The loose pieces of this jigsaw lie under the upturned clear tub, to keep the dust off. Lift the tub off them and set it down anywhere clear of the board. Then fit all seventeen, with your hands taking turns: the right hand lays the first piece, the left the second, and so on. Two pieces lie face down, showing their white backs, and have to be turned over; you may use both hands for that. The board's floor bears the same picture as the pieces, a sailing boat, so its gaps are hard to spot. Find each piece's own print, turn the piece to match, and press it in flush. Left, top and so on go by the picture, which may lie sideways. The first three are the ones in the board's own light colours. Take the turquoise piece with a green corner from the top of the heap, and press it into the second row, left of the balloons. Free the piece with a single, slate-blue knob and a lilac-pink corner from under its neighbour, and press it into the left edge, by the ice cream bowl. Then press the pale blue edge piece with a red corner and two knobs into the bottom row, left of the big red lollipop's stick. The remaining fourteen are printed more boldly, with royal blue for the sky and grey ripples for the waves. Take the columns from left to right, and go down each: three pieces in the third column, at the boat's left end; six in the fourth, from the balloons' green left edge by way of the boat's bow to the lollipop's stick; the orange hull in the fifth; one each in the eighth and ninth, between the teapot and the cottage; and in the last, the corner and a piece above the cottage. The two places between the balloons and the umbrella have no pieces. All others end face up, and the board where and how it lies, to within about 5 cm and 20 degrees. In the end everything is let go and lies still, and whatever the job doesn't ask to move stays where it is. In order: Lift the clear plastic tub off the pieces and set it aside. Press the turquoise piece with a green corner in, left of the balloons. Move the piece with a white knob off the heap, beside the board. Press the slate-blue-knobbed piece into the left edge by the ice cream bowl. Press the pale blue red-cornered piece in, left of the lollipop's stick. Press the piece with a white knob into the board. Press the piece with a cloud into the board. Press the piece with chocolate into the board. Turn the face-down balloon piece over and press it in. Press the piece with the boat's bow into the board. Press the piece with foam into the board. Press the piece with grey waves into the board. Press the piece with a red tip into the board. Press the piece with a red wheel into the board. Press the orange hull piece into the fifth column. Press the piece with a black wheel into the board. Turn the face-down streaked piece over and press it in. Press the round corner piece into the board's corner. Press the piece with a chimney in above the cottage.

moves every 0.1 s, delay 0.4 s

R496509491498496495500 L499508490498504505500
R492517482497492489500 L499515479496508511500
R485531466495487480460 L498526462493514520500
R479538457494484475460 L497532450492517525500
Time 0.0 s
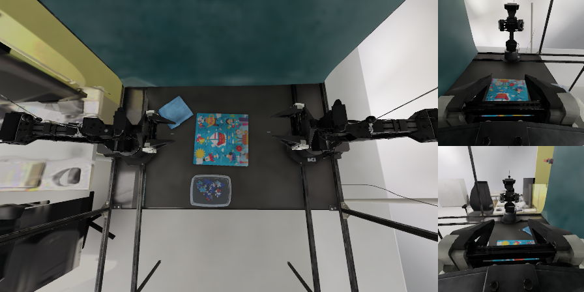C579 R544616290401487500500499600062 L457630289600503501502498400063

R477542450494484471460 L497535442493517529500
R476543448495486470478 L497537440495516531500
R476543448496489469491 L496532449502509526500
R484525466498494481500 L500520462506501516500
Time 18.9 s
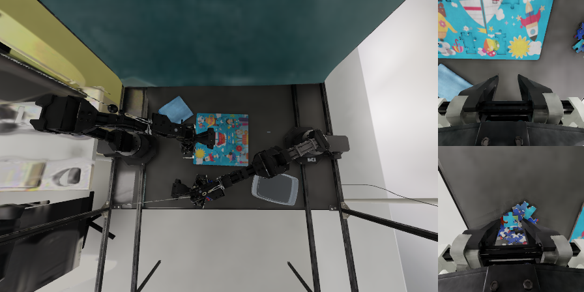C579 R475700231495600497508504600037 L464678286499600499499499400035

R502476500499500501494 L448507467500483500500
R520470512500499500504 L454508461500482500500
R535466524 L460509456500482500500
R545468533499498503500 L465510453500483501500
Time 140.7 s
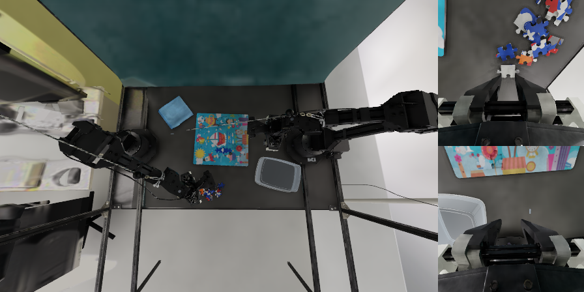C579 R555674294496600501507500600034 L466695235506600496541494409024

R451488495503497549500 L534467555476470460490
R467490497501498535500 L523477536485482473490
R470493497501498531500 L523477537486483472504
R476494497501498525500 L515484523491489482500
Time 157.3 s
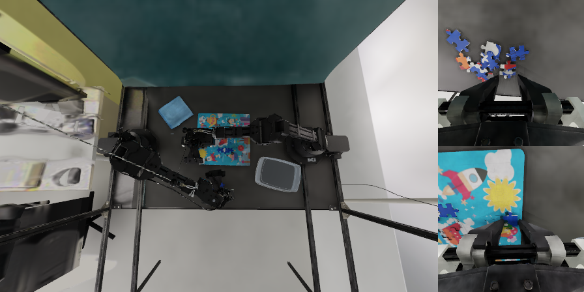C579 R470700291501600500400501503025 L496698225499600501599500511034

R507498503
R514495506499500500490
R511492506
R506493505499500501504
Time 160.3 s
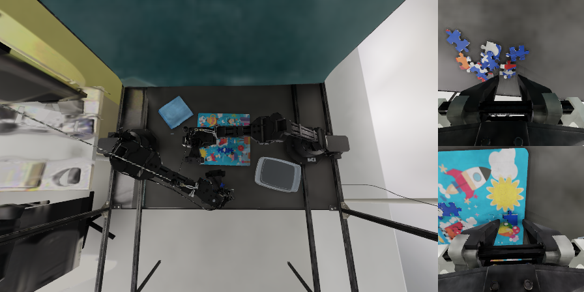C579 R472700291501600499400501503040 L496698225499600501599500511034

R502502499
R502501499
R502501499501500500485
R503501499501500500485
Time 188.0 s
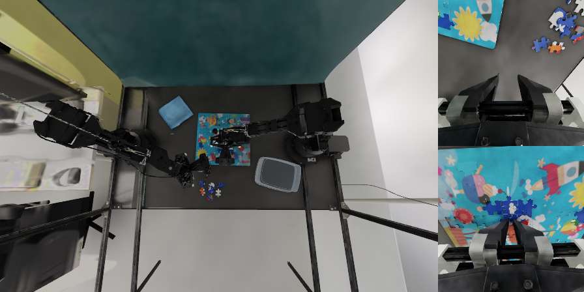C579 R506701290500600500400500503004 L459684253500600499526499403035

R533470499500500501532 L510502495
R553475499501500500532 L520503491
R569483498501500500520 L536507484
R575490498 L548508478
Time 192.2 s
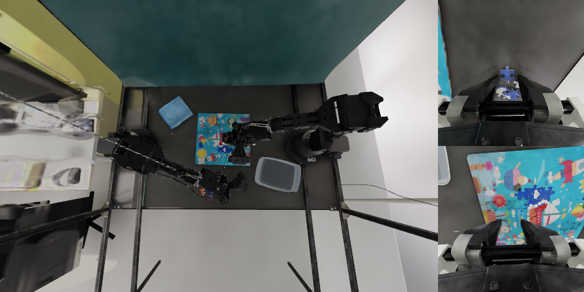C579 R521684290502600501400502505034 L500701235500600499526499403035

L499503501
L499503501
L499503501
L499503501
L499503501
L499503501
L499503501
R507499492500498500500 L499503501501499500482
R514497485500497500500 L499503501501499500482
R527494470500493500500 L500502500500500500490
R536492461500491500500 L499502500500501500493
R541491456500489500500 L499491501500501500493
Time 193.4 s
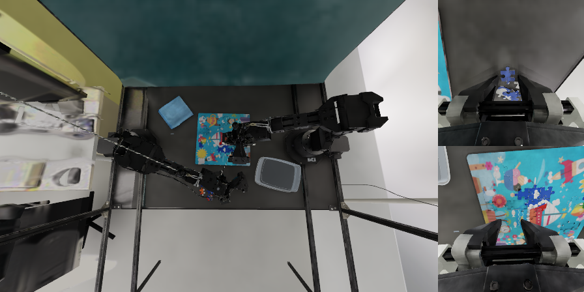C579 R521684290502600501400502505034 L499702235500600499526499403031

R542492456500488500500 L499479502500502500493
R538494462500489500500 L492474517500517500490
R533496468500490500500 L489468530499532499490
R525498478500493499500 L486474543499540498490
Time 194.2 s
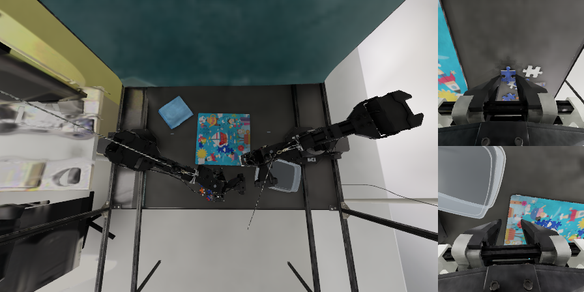C579 R541679267500600501401500484034 L495697240498600500498500400026

R504503500 L508494546500544499490
R504503500 L518494544500544498490
R504503500 L524494541499544498490
R503502500 L531495539499542498490
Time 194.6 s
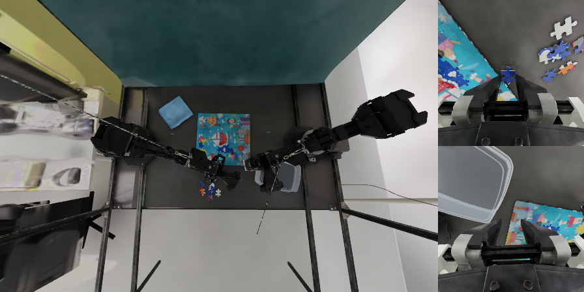C579 R543678264500600501402500481034 L491695256498600500449498414026

R502501500 L534498538500541499490
L533503535500531499490
L532507532500521499490
L526507525499510499490
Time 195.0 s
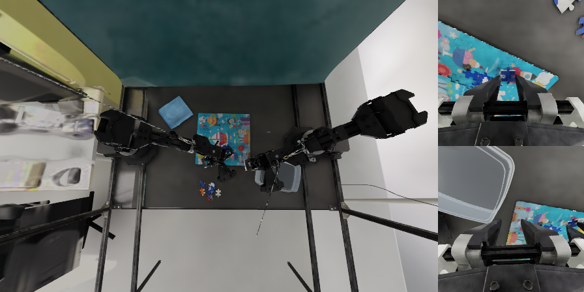C579 R544679264500600501402501481034 L496695272498600500406498465026

L520506520499503499490
L512502511
L508498505
L505496501
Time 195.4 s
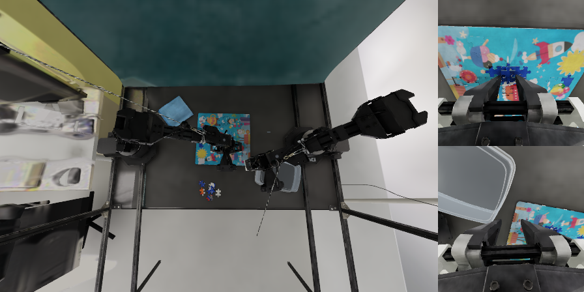C579 R544679264501600501402501481034 L506697283499600500400499501026

L504495501
L504495501
L504496501
L503496502
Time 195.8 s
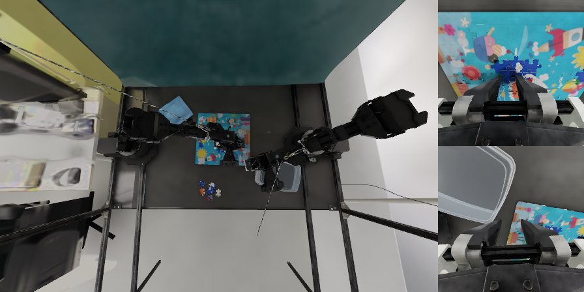C579 R544679264501600501402501481034 L510700287498600500400498503026

L502497501
L501498502
hold
hold
hold
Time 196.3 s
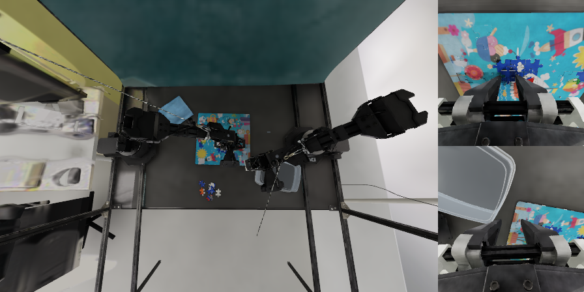C579 R544679264501600501402501481034 L510699287499600500400499504026

hold
L505502503
L509506507501499500490
L506506506
L502504504
L501502501
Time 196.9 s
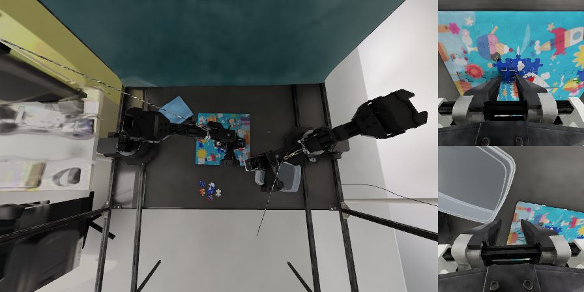C579 R544679264501600501402501481034 L511699287499600499400499503026

L500501500
hold
hold
hold
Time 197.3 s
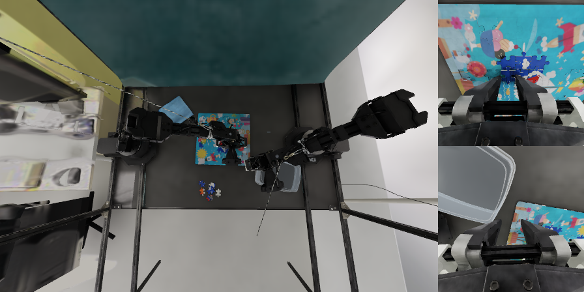C579 R544679264501600501402501481034 L513700289500600500400500503025

L499498499
L500494499
L496495497
L493496494
L494495494
L497493495
L502497498
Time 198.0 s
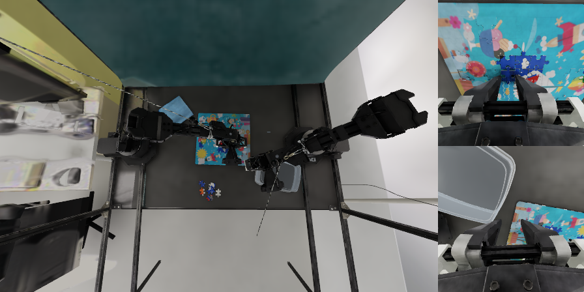C579 R544679264501600501402501481034 L512700289499600500400499503025

L507500501
L507499501
L504500500
hold
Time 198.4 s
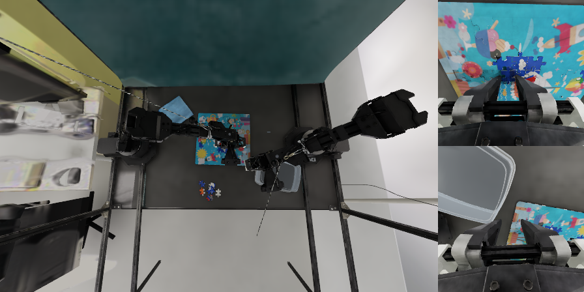C579 R544679264501600501402501481034 L511701289498600500400498502025

hold
hold
L501496499
L501493499
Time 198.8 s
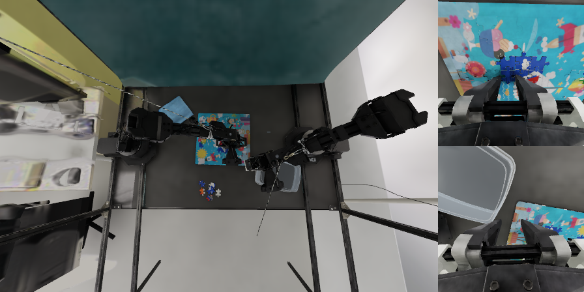C579 R544679264501600501402501481034 L512700289499600500400499502025

L497493497
L494494494
L494494495
L497492495
L502496498
L507499501
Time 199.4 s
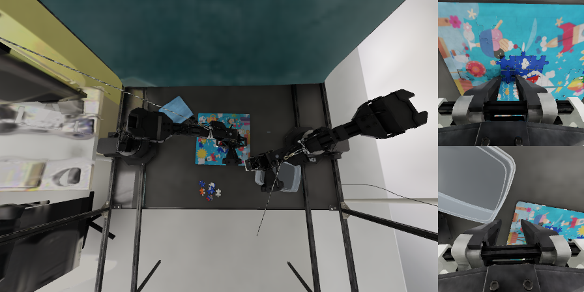C579 R544679264501600501402501481034 L512700289498600500400498502025

L507499501
L503501501
hold
hold
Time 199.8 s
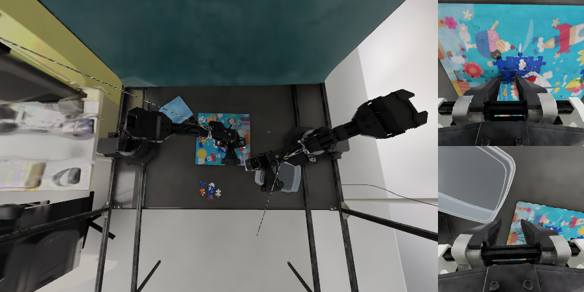C579 R544679264501600501402501481034 L511700289498600500400498502025

hold
L501499500500501500514
L501499500500501500510
L500500500500500500505
hold
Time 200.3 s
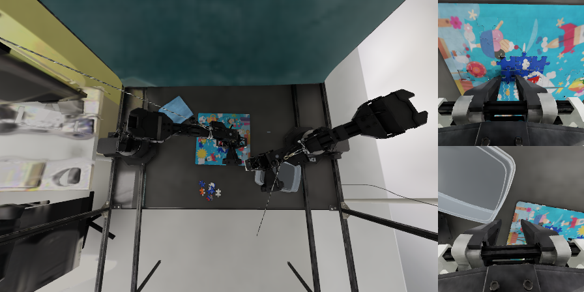C579 R544679264501600501402501481034 L513700289499600500400499502025

hold
hold
hold
hold
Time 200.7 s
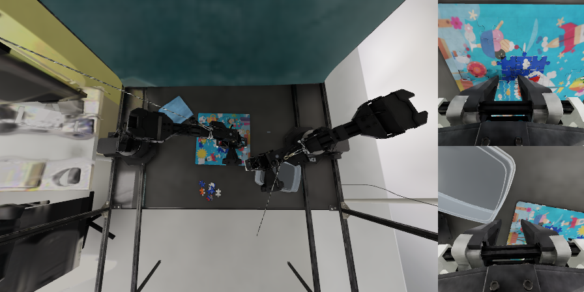C579 R544679264501600501402501481034 L513700289499600500400499503034

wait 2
L500499500500500500473
L500500500499500500473
L500499500499500500486
L500501500
L499504501
L500505501
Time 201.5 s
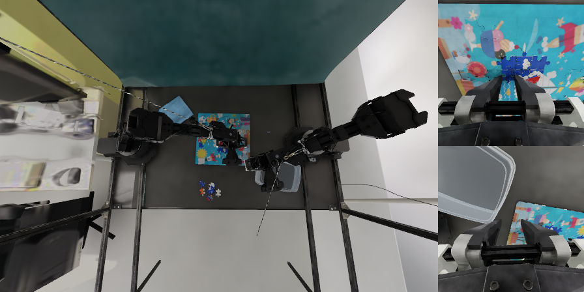C579 R544679264501600501402501481034 L513700289499600500400499503014

L499505501
L498505501
L498500501
L498496501
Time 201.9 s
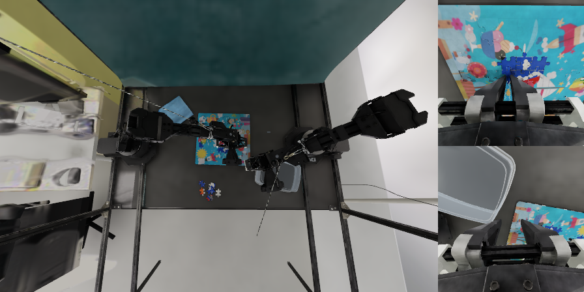C579 R544679264501600501402501481034 L513700289500600500400500503004

L492484501
L486473501
L463470501500500499531
L442474500500500499531
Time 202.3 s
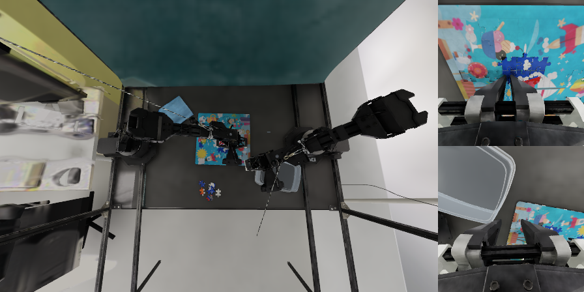C579 R544679264501600501402501481034 L513700289499600500400500503004

R489502496500498500500 L428483500500500499518
R477503492500495500500 L422491500
R457506484500491501500 L420495500
R442508479500488501500 L419497500
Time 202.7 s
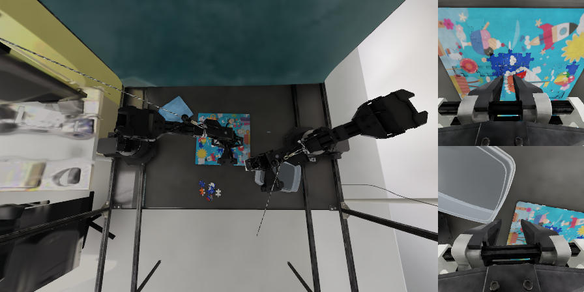C579 R544679264501600501402501481034 L504694289498600500400498503024

R434509476500487502500 L418498500
R431509475499486502500 L418499500
R430509475499486502500 L453497501
R429509474500485502500 L487494501
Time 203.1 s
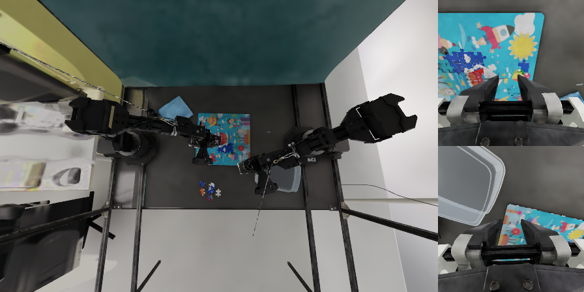C579 R535681260501600501404501474034 L477689288499600500400499503034

R430508475500486503500 L530497502500499503500
R430507475500486503500 L560498502
R431505475499486503500 L575500502
R433504476500486503500 L577501502
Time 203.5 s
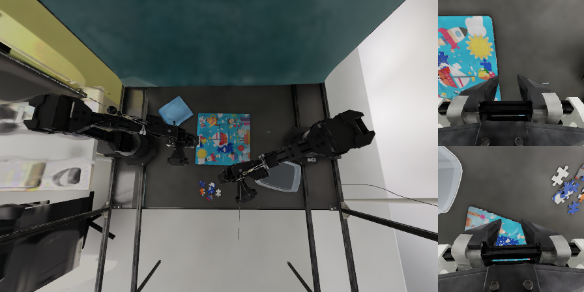C579 R512685251500600501410500457034 L456686288501600500400501504034

R446509480500489502500 L567502502
R458514485500492502500 L558502502
R476513493500495502500 L543502501
R488511497 L532502501
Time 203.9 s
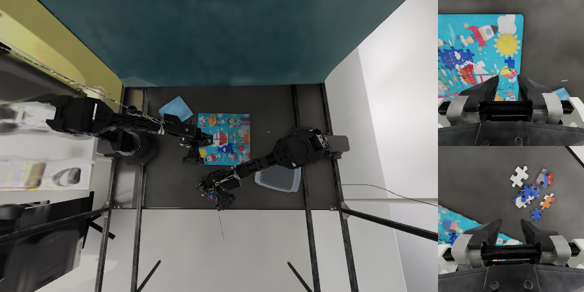C579 R488690242498600500419499442034 L476684288499600500400499503034

R494501499 L518502501
R495495499 L509501501
R496492500 L504501500
R497492500 L502502500
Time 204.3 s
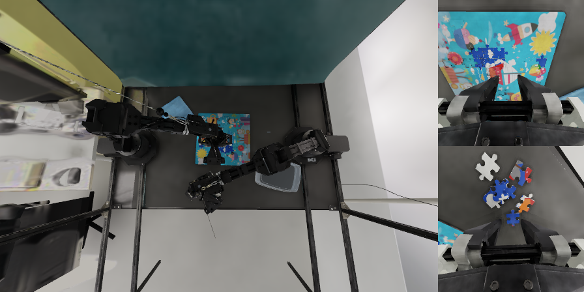C579 R476699238499600501424500435034 L495684289499600500400499503034

R496491500 L502502500
R497491500 L502502500
R497492500 L502501500
R498492499 L500501500
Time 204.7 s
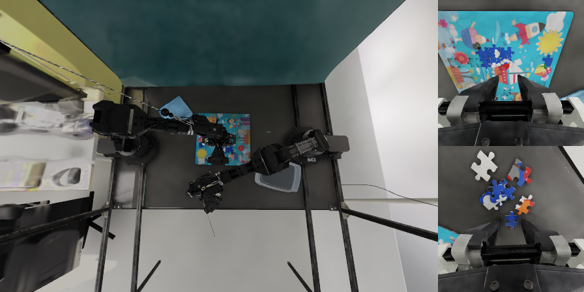C579 R475700238499600501424500435034 L498684289499600500400499503034

R498492500
R498493500
R498493499
R499494499
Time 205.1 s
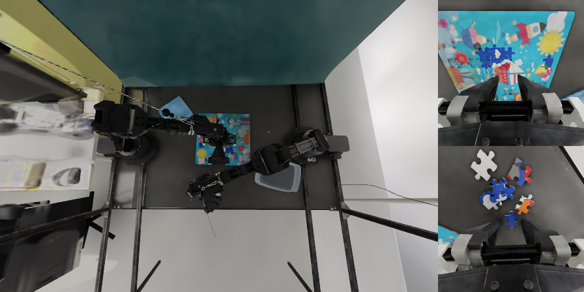C579 R475700238498600501425499434034 L498685289498600500400498503034

R499496499
R499497500
hold
hold
hold
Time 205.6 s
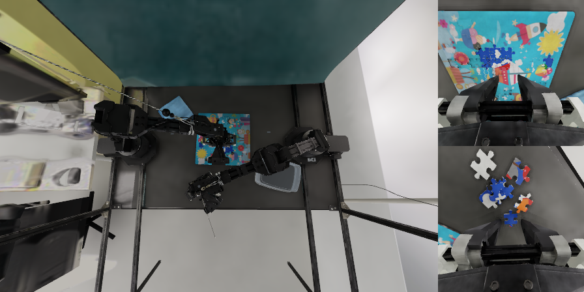C579 R475699237497600500425498434034 L498685289498600500400498503034

R499504501
R499507502500501499500
R499510502
R500516502
R501516502
R502516503
R503515503501500497500
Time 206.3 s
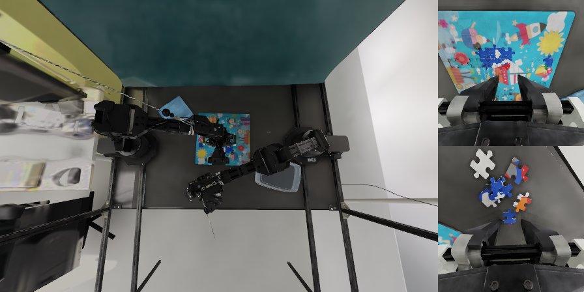C579 R474698237497600500425497434034 L498685289498600500400498503034

R504515503501500497500
R504516503501501497500
R504515503501501497500
R503513503
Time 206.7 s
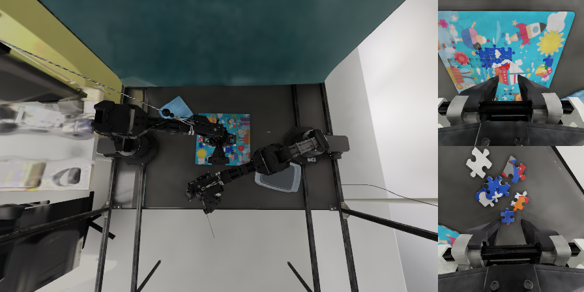C579 R473698237495600499425496434034 L498685289498600500400498503034

R502508503
R501504501
hold
hold
hold
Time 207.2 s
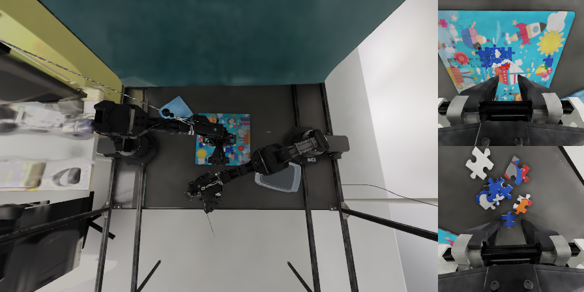C579 R474701237497600500425498434034 L498685289498600500400498503034

R500500500499500500483 L491500500500493500510
R500500500499500500483 L480501500500485500510
R500500500500500500490 L464498500500473500505
R500500500500499500494 L452496500500465499500
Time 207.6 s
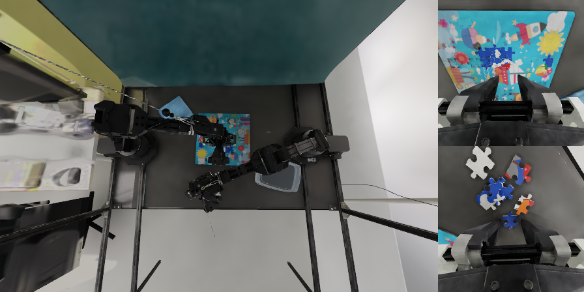C579 R474702238497600500425498434034 L498685289498600500400498503034

R501487500500501500494 L444497500500460499500
R502475501500502501494 L440498500500458499500
R514470512499517501504 L441500499500458500500
R526467523498533502500 L442501499500459500500
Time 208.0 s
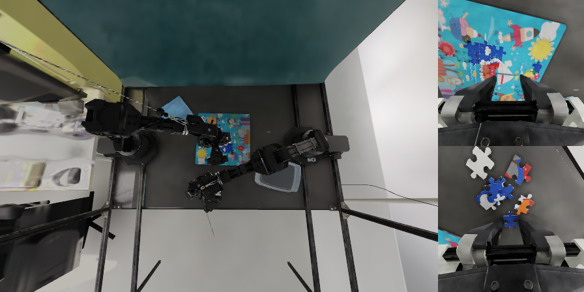C579 R474702238498600500424498435025 L489685289497600499402497478044

R533473532498543502500 L450502499500466500500
R537484537498547501500 L457502500500471500500
R539491537498547501500 L468504500500479501500
R540493535499547501500 L477504500500485501500
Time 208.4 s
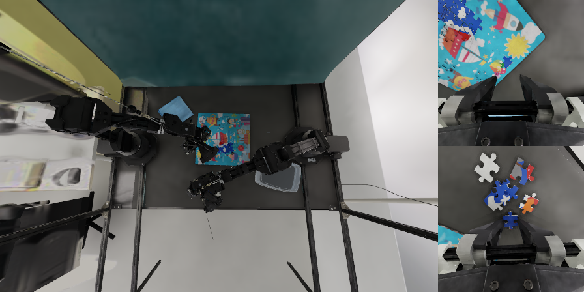C579 R478699240500600501416500446025 L469684288499600499428498431044

R540494535499547501500 L486504500500492501500
R540495535499547500500 L493504500500497501500
R539496535499547500500 L497504500
R539497535499547500500 L498504500
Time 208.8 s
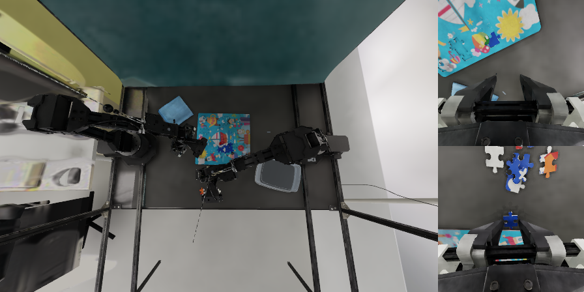C579 R492695253500600501400500503025 L456683288500600499456499410044

R538497534499547500500 L498504500
R538498534499548500500 L498504500
R537500533499547500500 L498504500
R537501532500545500500 L499503500
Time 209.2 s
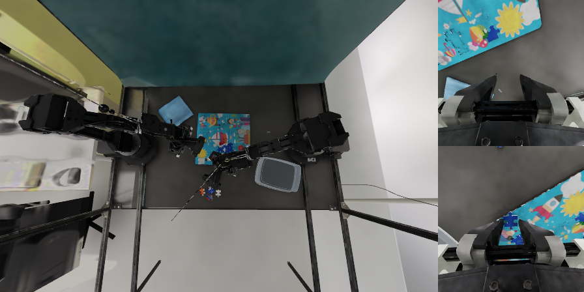C579 R506694265501600501421500561025 L453683288500600499460499408044

R523506532500536500500 L499503500
R511511532500527500500
R499512526500515500500
R493512519500506500500
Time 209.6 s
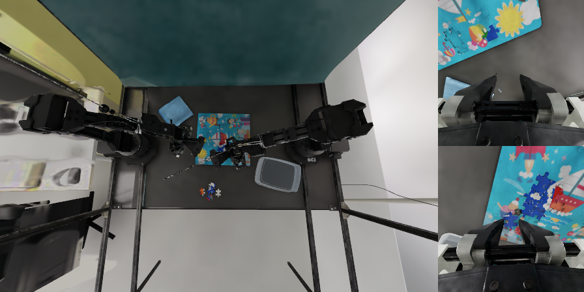C579 R518694276501600500464501593025 L453683288500600499460499408044

R495510509
R495506504
R496503501
R497503501
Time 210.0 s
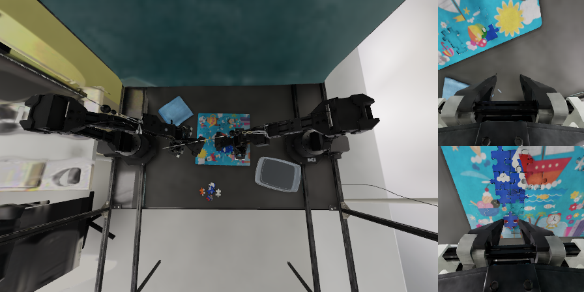C579 R523696287500600499502501600025 L453684288499600499460499408044

R498502501
R498502501
R498501501
R499501501
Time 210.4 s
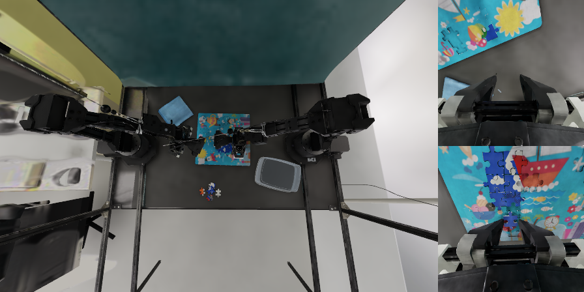C579 R522698288501600499503501600025 L453684288499600499460499408044

hold
hold
hold
hold
R495504503
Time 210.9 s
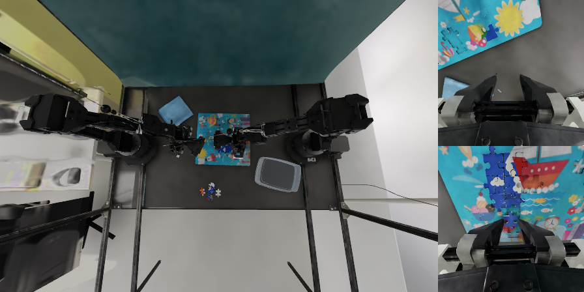C579 R522698289501600499502501600025 L453684288499600499460499408044

R490508506500501500500
R492506505
R497502503
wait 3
R504498500
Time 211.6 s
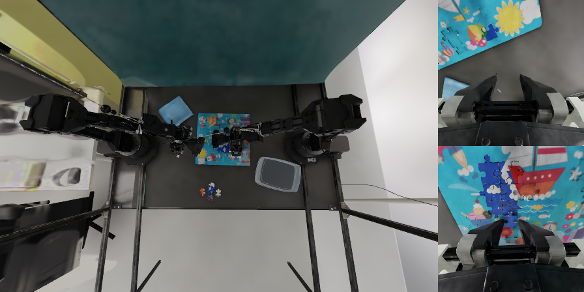C579 R519700290501600499503501600025 L453684288499600499460499408044

R508496500
R508496500
R506496500
R500500500
R496502500
R496501500
R497501500
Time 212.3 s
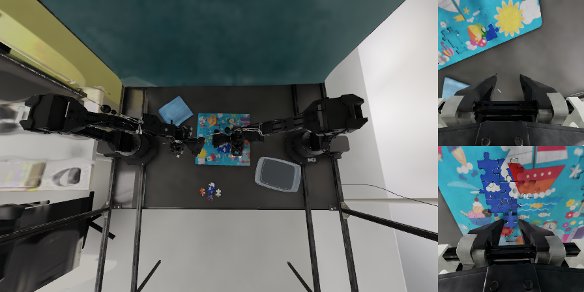C579 R520700290501600499503501600025 L453684288499600499460499408044

hold
hold
hold
hold
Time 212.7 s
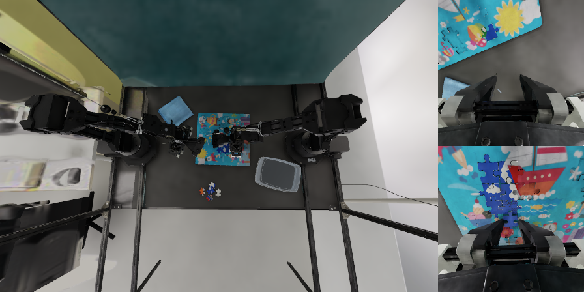C579 R520700290501600499503501600025 L453684288499600499460499408044

R505497500
R509495500
R509496500
R506496500
R500500500
R496503500
R496502500
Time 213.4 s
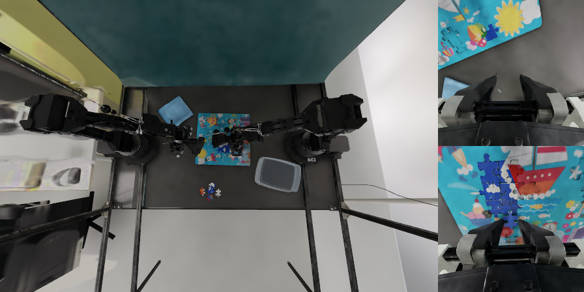C579 R520700290501600499503501600025 L453684288499600499460499408044

R498501500
hold
hold
R500501500500501500514
